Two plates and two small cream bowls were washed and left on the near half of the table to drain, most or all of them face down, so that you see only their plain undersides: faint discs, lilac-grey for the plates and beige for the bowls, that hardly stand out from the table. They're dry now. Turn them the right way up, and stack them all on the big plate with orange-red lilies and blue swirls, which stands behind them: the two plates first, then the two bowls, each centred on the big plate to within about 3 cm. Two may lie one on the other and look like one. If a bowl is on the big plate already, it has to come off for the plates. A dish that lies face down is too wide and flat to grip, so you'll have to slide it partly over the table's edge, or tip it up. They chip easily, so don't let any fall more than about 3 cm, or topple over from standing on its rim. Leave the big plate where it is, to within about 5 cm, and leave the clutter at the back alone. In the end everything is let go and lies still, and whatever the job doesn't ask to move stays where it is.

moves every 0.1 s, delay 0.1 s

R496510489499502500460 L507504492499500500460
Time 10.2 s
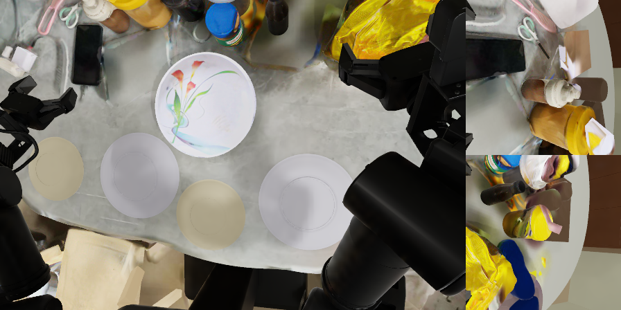C601 R532613294477557579596501527107e518613182 L368648290522559577596500473106e378613167

R492520479498504499460 L514507484498501501460
R490526473497504500460 L519510479497502501460e493496480
R492517483498502500477e502500475 L512507487498501500479e486495486
R494517483497502500490e506498475 L510507486497501501491
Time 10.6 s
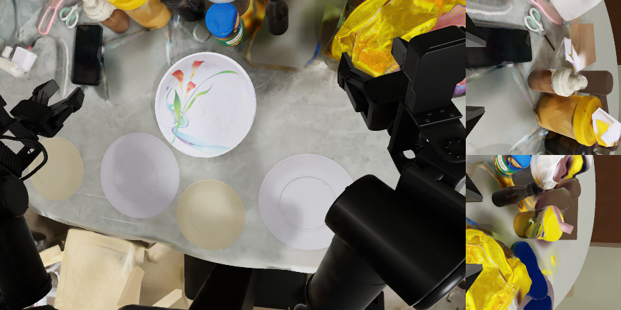C601 R529620287481558579597501522063e512614174 L373650286523561576596499472062e378612162

R493521476496503499500 L514507483497501502500
R489526472496504500500 L519509480496502501500e493495484
R492517483497502500500e499497477 L513507487e488495489
R492517482496502500500e502496479 L510506486497501502500
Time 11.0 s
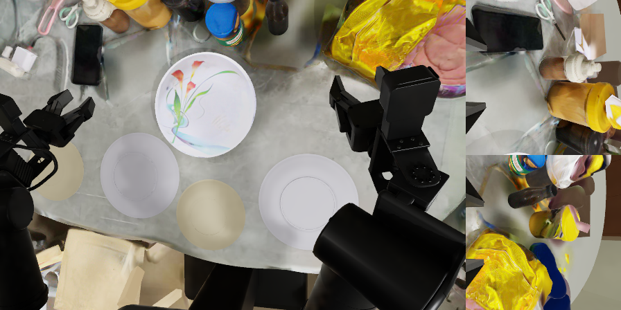C601 R527628279486562577598501518057e511613163 L379653280523564573596499471056e375611157

R493520477495503498500 L514508483497501502500
R488526472494504500500 L519509480496502501500
R492516483497502500500 L512506486497501501500e491495493
R493516482496502500500 L512505487497501501500e488495494
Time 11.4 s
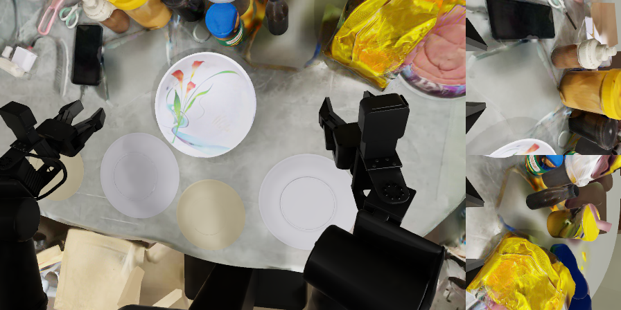C601 R524635270490566574599500513057e510611154 L385656274523568570595500469056e374609153

R492521478495504500500e502492478 L513508483495501503500
R488526472493504500500 L519509480494502502500
R493516481495502499500 L513505488497501501500
R491515483496501501500 L512505488497501501500
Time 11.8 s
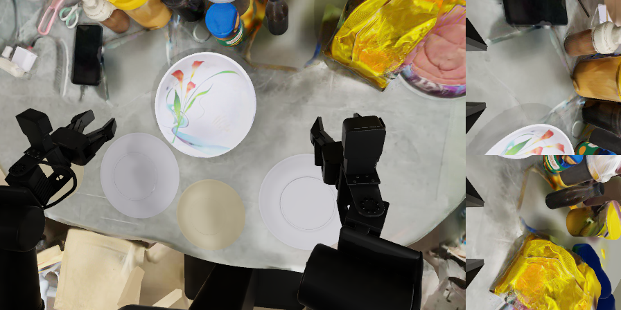C601 R522643262495571570600500508057e510608146 L390658268522573565595500468056e372608151

R491520478495503500500e502491482 L515507483495501502500e495497497
R490526472493504500500 L519508480494501502500e495497497
R493516482495502500500 L511505488497501501500
R493516483495502501500 L512505488496501501500
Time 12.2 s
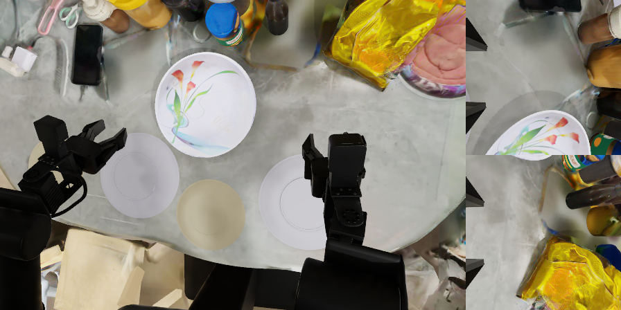C601 R519650254498576565600500503057e510605139 L396661262521577560594500467056e372607150

R491521478494503500500e502493487 L514507483494501502500
R490525474492504500500 L519506483495502502500
R493517482494502501500 L512503490497501501500
R494513486496502501500 L511503491497501501500
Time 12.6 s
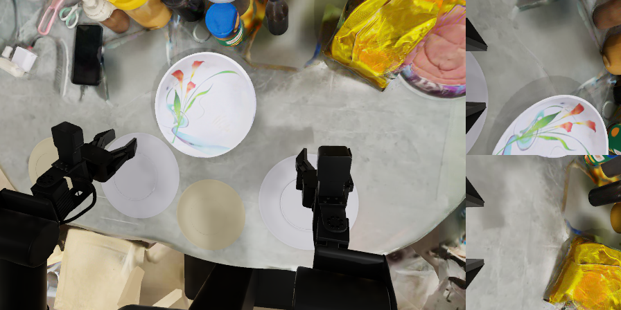C601 R516658246501581559600500499057e509603135 L401664256520582554594500466056e373608150

R495513486496502500500e506495493 L509504491497501501500e497500503
R494513485495501501500e507496494 L510503493497501501500e496500504
R496510488496501500500 L505502495
R497509491497501500500 L506500496499500500500
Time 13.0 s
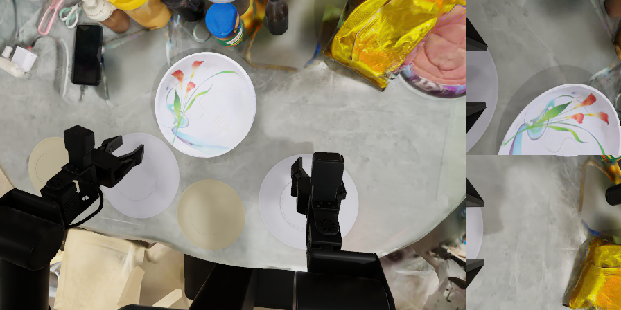C601 R514662241502584554600500496057e511601133 L404666252519585550594500465056e373608150

R496508493e508498497 L505501496498500500500
R498506494498501500500e512498497 L505501496
R500505494 L504500498499500501500
R499505495498501500500 L503500498e496500504
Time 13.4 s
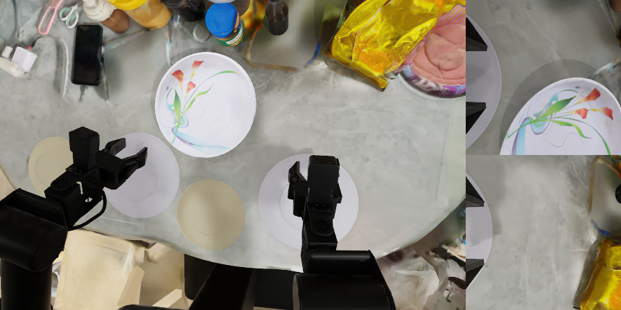C601 R513665239503585552600500495057e513601132 L406667250518586548594500465056e373608151

R499505494 L504500499e494500504
R498505495498501501500e513498499 L501500499499501501500
R498504496e518498499 L502500499
R503502498
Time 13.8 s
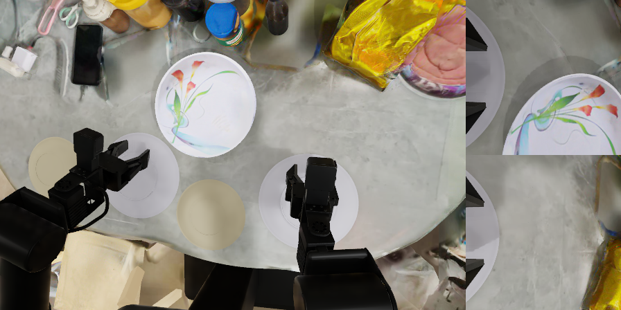C601 R512666237503586550600501493057e515600132 L407667249518587547593500464056e372608152

R501501499
hold
hold
R500501497
R500502495
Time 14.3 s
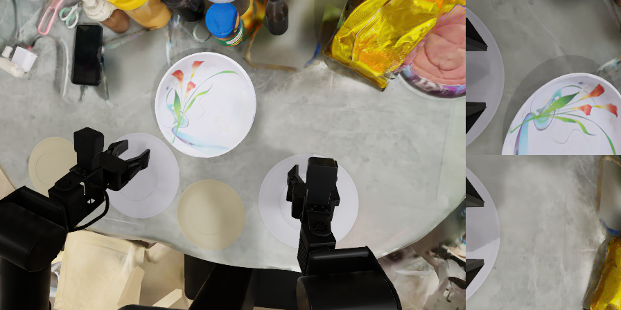C601 R513667237503587550600500493057e517600132 L407667249518587546593500464056e372608152

R499503494e514494495
R499504496e517495497
R500506497
R499506499
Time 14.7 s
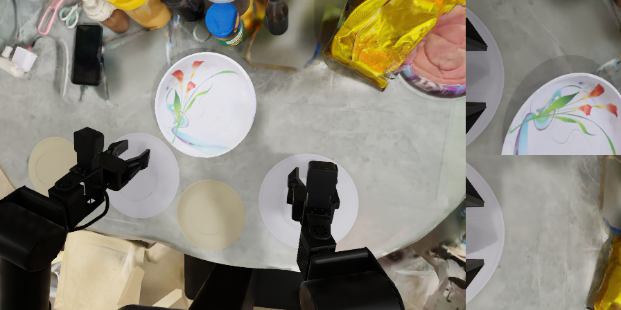C601 R513668235503587550600500493057e521598131 L407667249518587546593500464056e372608152

R499506499
R499506500e516497502
R499506500e519497502
R500505499
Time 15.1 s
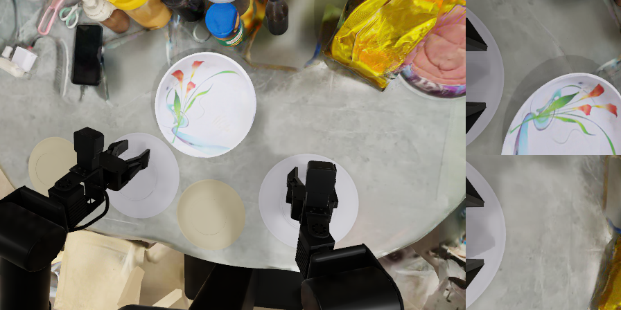C601 R513670235503587550600501493057e524598131 L407667249518587546593500464056e372608152

R498504499
R499504500
R500504500e513497502
R499503500e515497503
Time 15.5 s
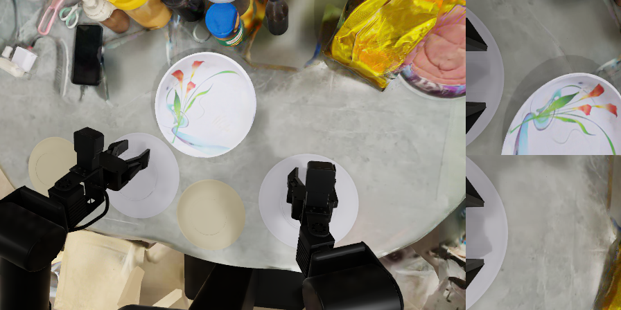C601 R513672235503587550600501493057e526597132 L407667249518587546593500464056e372608152

R500503500
R499503500
R499504499
R500500500
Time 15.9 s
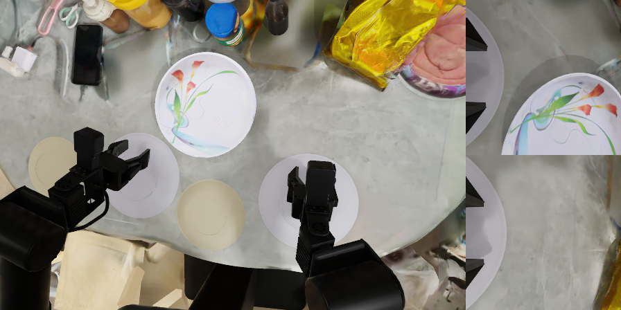C601 R513672235503586550600500493057e530597133 L407667249518587546593500464056e372608152

R500500500500500500500
hold
hold
hold
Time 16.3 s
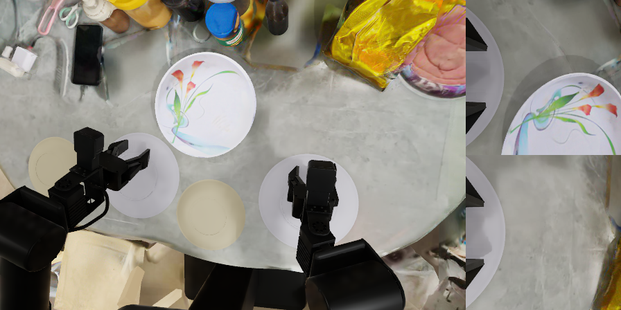C601 R513672236503586551600500493057e530597133 L407667249518587546593500464056e372608152

hold
L500503499
L500506498
L499507497
L499508497
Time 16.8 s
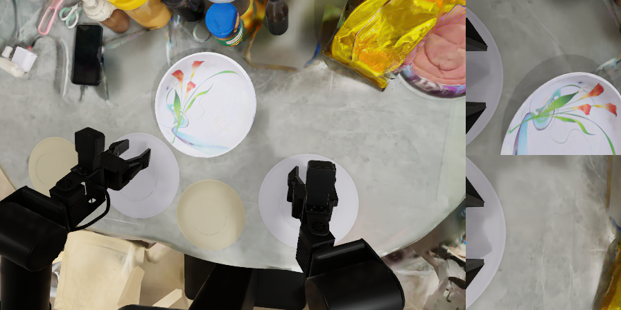C601 R513672236503586551600500493057e530597133 L408668249518586547593500464056e372608152

L499508497
L499508497
L499508497e493497499
L499508497e492497500
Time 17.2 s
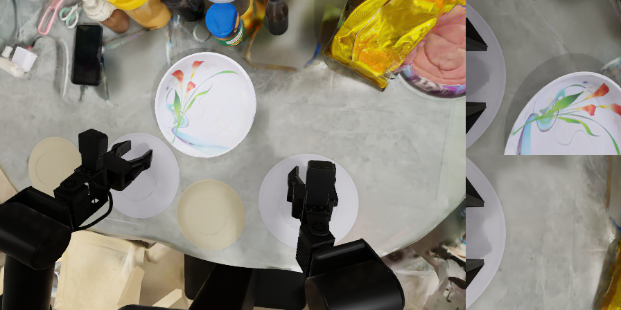C601 R513672236503586551600500493057e530597133 L408670249518587547593500464056e372608151

L498506498
L499504499
L500504499
L500504499
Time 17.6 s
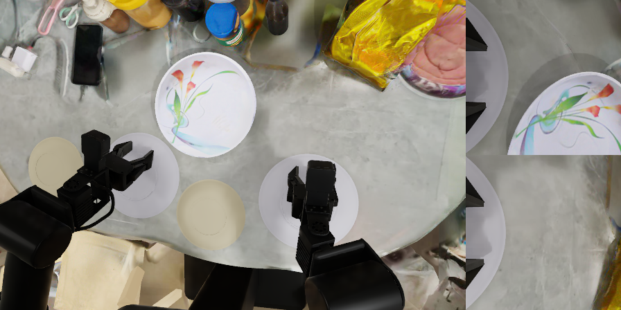C601 R513672236503586551600500493057e530597133 L407672248518587547593500464056e370607151

L500504499
L499504499
L499504499
L499505498
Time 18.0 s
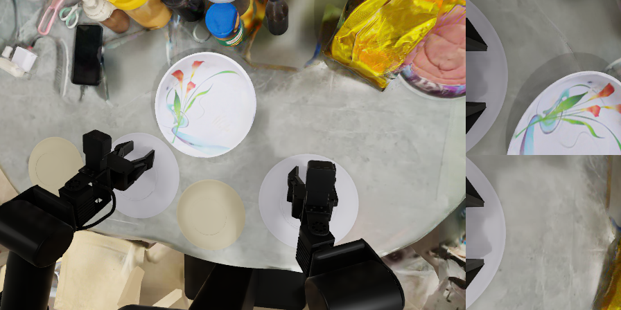C601 R513672236503586551600500493057e530597133 L408672249518586547593500464056e370607151

L500500500
L500500500500500500500
hold
hold
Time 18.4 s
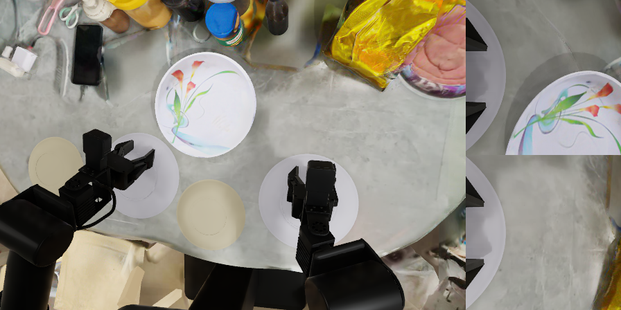C601 R513672236503586551600500493057e530597133 L408672249518586547593500464056e370607152

L499502498
L499502499
hold
hold
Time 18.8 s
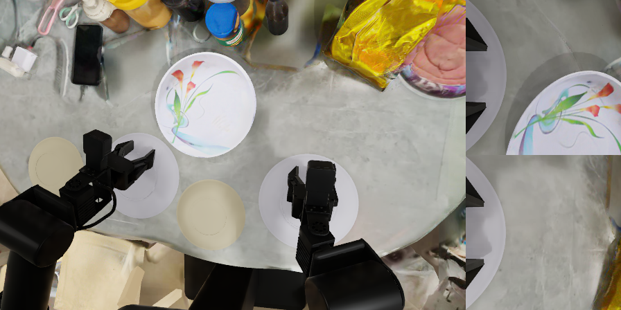C601 R513672236503586551600500493057e530597133 L408673249518586547593500464056e370607151

hold
R499501499 L499501498
R499501497 L498501497
R498501493 L497501493
R497502490499499500500e509494497 L495501489498500501500
R496502485e511490493 L493502483
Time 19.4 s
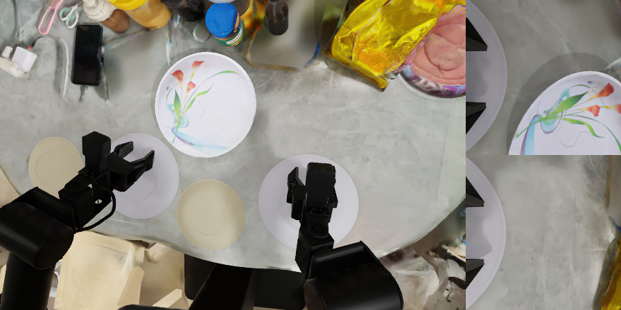C601 R513672235504586551600500493057e530595131 L407672248518586548593500464056e369606149

R497502481 L491502478
R496502474 L488502470
R496502470498498500500 L487502465
R496502467 L486502462
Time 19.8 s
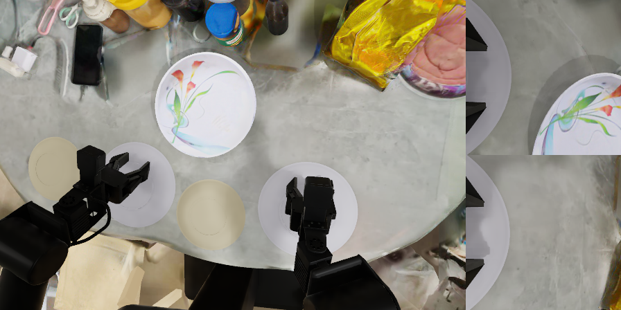C601 R512672228503586551600500494057e533590127 L404672239518586547593500464056e366602142

R496502466 L486502461
R497502476 L490503474499501500500
R497502478 L491503476e489481484
R497502475 L489502473
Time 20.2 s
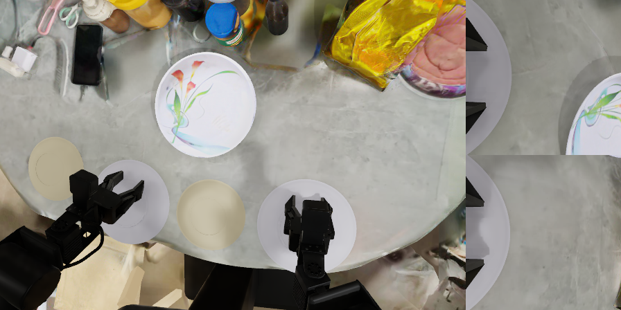C601 R511672217503586551600500495057e534582120 L399672227519586548593500463056e362592131

R496502473 L489502472
R497503475498499500500 L491502475
R498502481 L494502483
R499502485 L496502487
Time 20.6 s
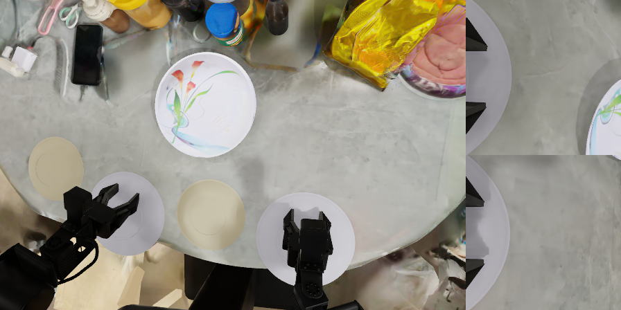C601 R510672210503586551600500495057e535576116 L396672220519586547593500463056e360586125

R499497489501502502500 L498493491501495496500
R499491491503505504500 L499484493502490492500
R500488489506509506500 L497485487503486490500
R500486487509512507500 L494491481504484489500
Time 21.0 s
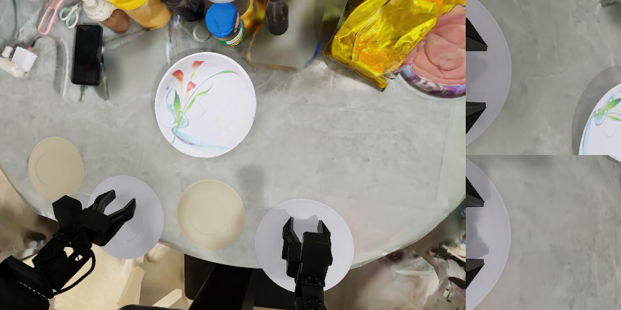C601 R510670206501584554599505490057e534571112 L396668217520583552596494472056e363580119

R501491478508513508500e490473485 L493497473503484488500
R500495473508513509500e493475488 L492498472503485488500
R499497472508512510500 L492498472503485488500
R498498472508512511500 L492499473502485488500e504475488
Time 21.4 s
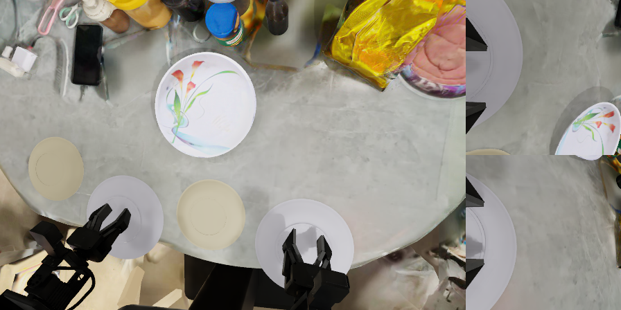C601 R510665199502576565595520474057e529562107 L394665209523575563597478492056e372570108

R500498473508512511500e493489495 L492500473502486487500e496478492
R500499473508512511500e499494498 L494501473503488487500
R498500474508510511500 L494502473503487487500
R498501474508510511500 L493502474503487486500e501490496
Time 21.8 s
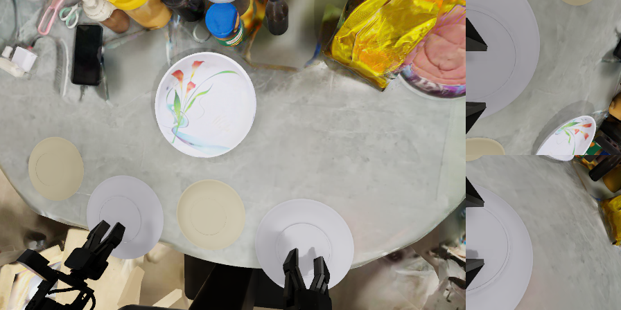C601 R510664189501567575584540463057e525557104 L391664200523566572591459508056e374562105

R500500474509511512500e498504501 L493501475503487486500e493492499
R500500475509510512500e504507503 L495502474503490486500
R496501477509508513500 L496502475504490485500
R497501478509509513500 L494502476504488486500
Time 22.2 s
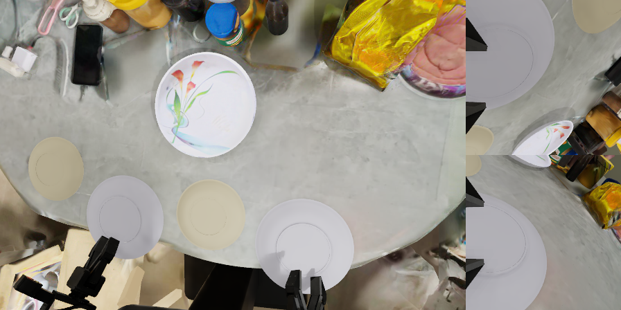C601 R510663178501556583569560458057e523558104 L389664190523556580577439520056e375559103

R499501478509508513500 L494501477503489485500e491500502
R500501479509508513500e505510504 L494500477504490485500e484501504
R500502480509507513500e508513505 L496503477504492485500
R496503481510505514500 L497505478504491484500
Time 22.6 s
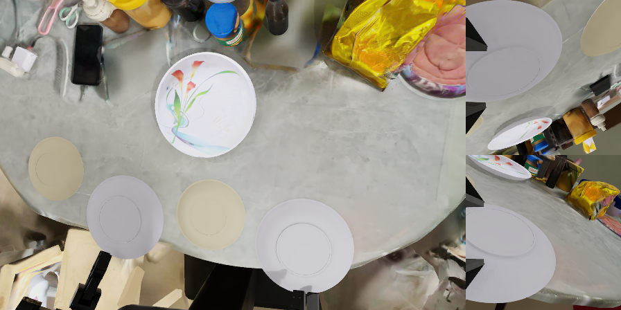C601 R510663168502545589549577460057e521561104 L386663180521545587558423526056e374560104

R498507482510506515500 L496507481504492484500
R500511483509506515500 L496511482504492484500e494517508
R502515488509505514500e502526511 L497515486505492484500e492524511
R502518491510505514500e503531515 L500518488506494483500
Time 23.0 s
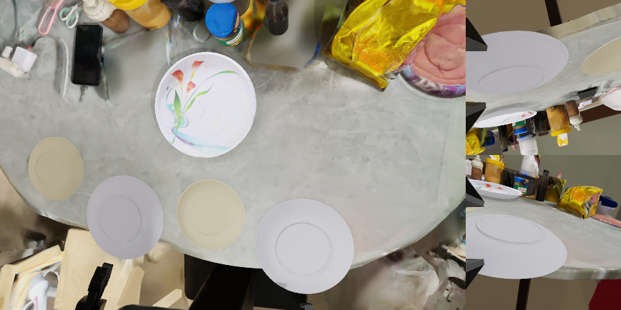C601 R509666159500533594527591468057e521567107 L384666172519533593534409526056e374565106

R499520499510503514500 L500521496506494483500
R500522504509503514500 L499523502505494484500
R501518513507503511490 L502519512504495487490
R501514518505502507490 L504515517503497491490
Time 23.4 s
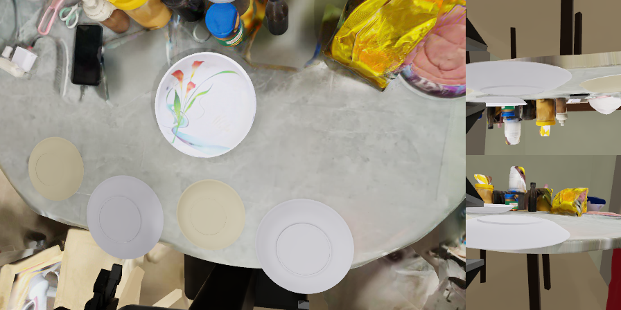C601 R509674157500521598505598479055e521578112 L384674169517522596510403520055e374576111

R500507515504501504493 L503508515503499495493e495515512
R500504513e508508508 L503504513e493508508
R500502513e510504506 L503501512
R498500514 L503500512
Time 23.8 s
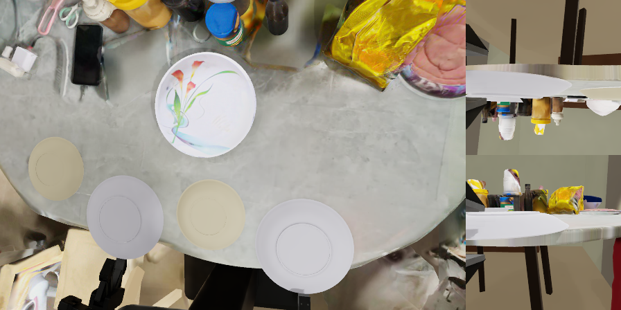C601 R510677161500518598500598482047e522583116 L384677174517518597503402518047e373582115

R500500511 L502500510
R501499509 L501500509
R501499509 L501500508
R501500509 L501500508
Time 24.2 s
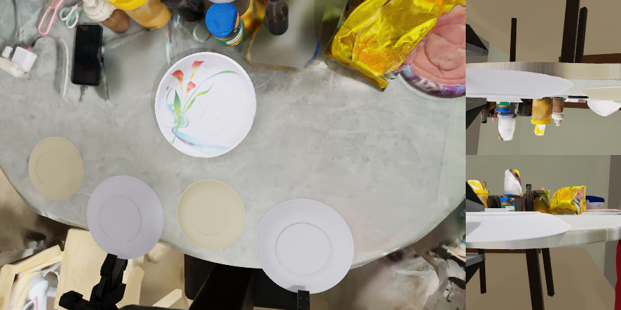C601 R509677164500518598500598482047e524584117 L385677177517518597503402518046e372582115

R501500509 L501500508e493502504
R501500509 L501500508e492502505
R501499506e507503504 L503500505
R501499505e506503504 L501500503
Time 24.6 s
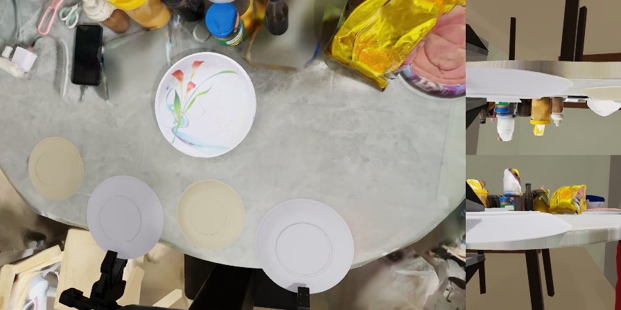C601 R510677166500518598500598482047e524584117 L385677179517518597503402518046e371582116

R498499505 L500500502
R499499504 L500500502
R499499503 L500500502
R500500503
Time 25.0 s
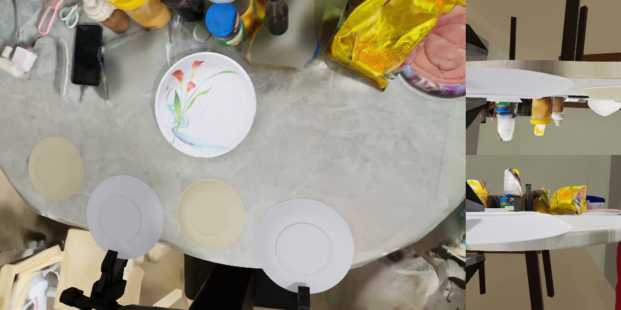C601 R509677166500518598500598482047e525584118 L385677179517518597503402517046e370583117

hold
hold
hold
hold
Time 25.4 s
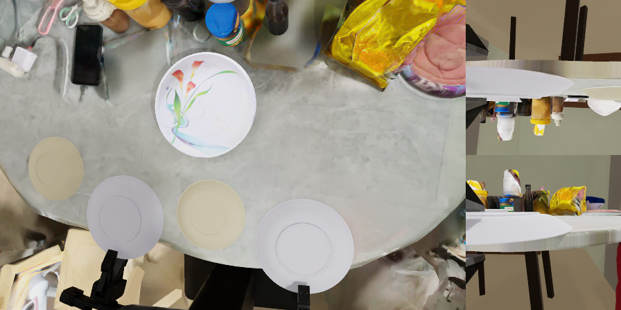C601 R509677167500517598500598483047e525585118 L385677179517518597503402517046e370583117

L500500500500499500460
L500500500500499500460
L501500500500500500467
L500501500499500500478
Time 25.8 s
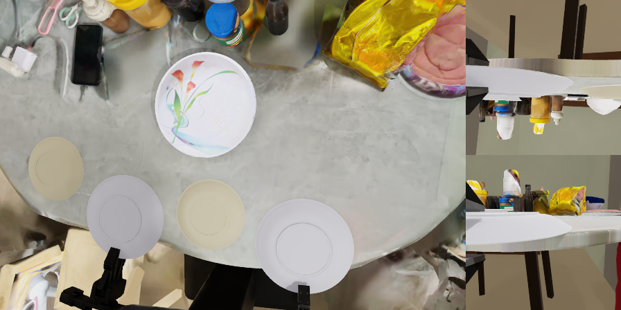C601 R509677167500517598500598483047e525585118 L385677180516517597503401517022e371583117

L500501500499500500478
L500501499500500500478
L500484501
L501467504
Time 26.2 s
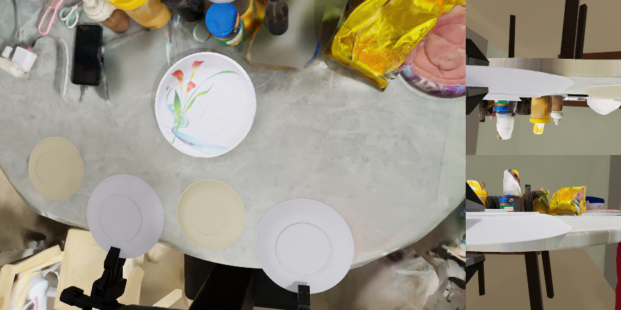C601 R509677167500517598500598483047e525585118 L386676180516517597503402517022e370581116

L501454507
L501453508501501502482
L502451512503501504484
L503449515503501505487
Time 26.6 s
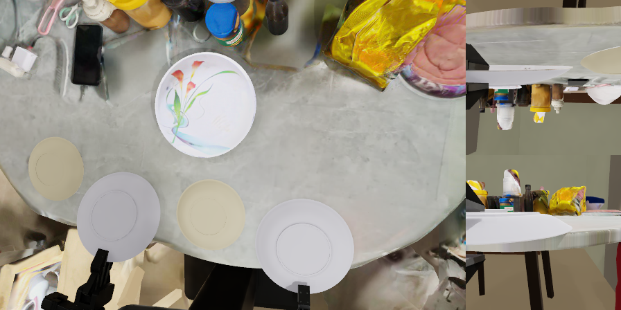C601 R509677167500517598500598483047e525585118 L386660184516517597505401516012e366568110

L504452518502504506491
L504457520502506508494e493469493
L504463522502508510500e491473497
L504466524501510511500
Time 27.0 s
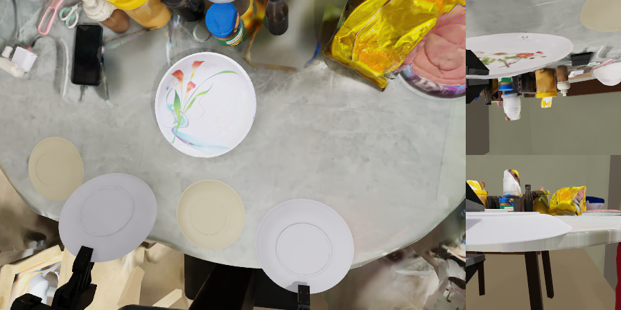C601 R509677167500517598500598483047e525585118 L388642193521517596517403514003e362556107

L506466526502512512500
L506466526502513512500
L504479515506511519498
L502490505512509527498
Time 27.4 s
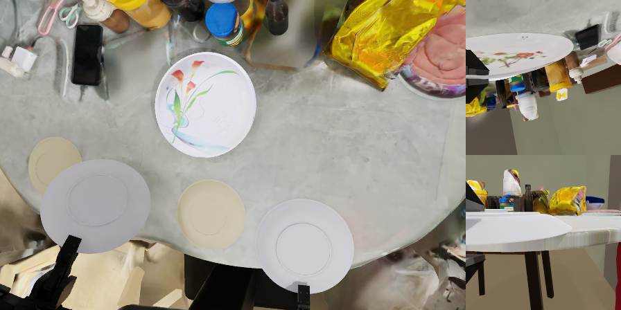C601 R509677167500517598500598483047e525585118 L390631202533522592539408508003e356548109

L499498501515508535498e530510485
L499498502518509541498
L496497503519508545498
L497498503520509546498
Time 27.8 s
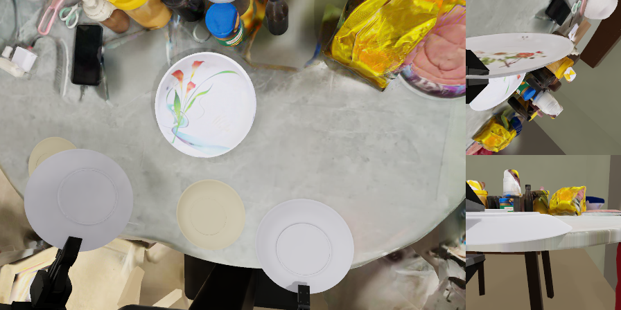C601 R509677167500517598500598483047e525585118 L391630202534523591582445483003e365551105

L497498503520510547498
L496498504520510548498e521517498
L495497504520510546498e517514500
L497497503518511544498
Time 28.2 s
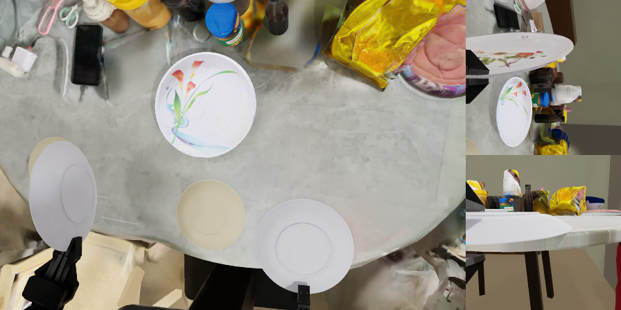C601 R509677167500517598500598483047e525585118 L391631202534522592591519462003e377558103

L496498503516507537498
L495496504514505531498e515506499
L505501516508507521498e496504502
L517505525501510514498
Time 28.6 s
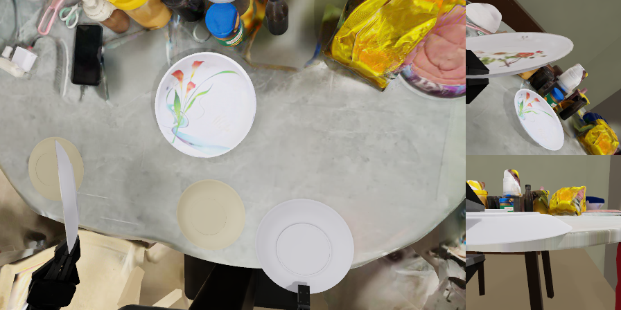C601 R509677167500517598500598483047e525585118 L390631203533522592563567461003e385562103

L518503523501508509498
L518502524502507508498e482508506
L521507527501509511498e475510508
L521502523501509508498
